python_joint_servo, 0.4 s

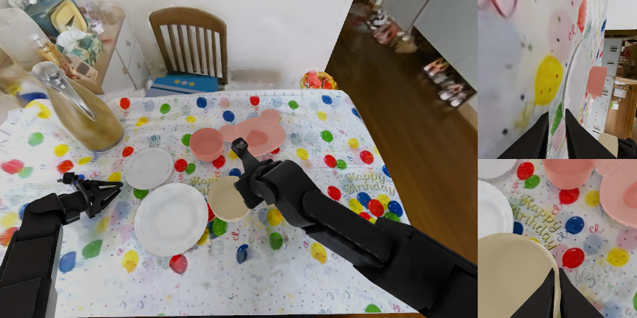R joints -16 18 57 -109 -23 -22 71, 434 8 116, 35 36 -86, 63 -77 -7, 4. L joints -3 -24 20 63 87 -10 -67, 464 380 20, 62 -62 -47, 33 -34 88, 17. Torso joints 40. Base. Camera 219 23 605, 51 0 -86, 1 -100 0
right.servo_j([-0.271, 0.311, 0.987, -1.905, -0.396, -0.377, 1.241])
right.gripper.move(0.004)
left.servo_j([-0.058, -0.410, 0.348, 1.106, 1.520, -0.181, -1.166])
left.gripper.move(0.017)
torso.move(0.040)
base.move(0.000, 0.000, 0.000)

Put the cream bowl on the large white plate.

right.servo_j([-0.324, 0.076, 1.109, -1.705, -0.336, -0.362, 1.227])
right.gripper.move(0.000)
left.servo_j([-0.063, -0.410, 0.348, 1.111, 1.524, -0.180, -1.168])
left.gripper.move(0.019)
